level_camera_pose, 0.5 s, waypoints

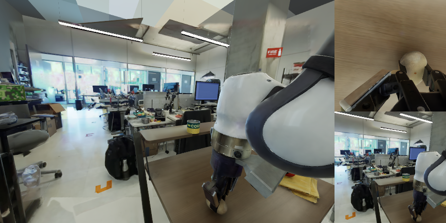R 151 307 278, -4 100 4, -81 -1 -59, 28. Camera 340, 1 18 98, 100 -3 0
R538577319496600504419499441028

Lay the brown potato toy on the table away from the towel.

R537579322496600506418500442068
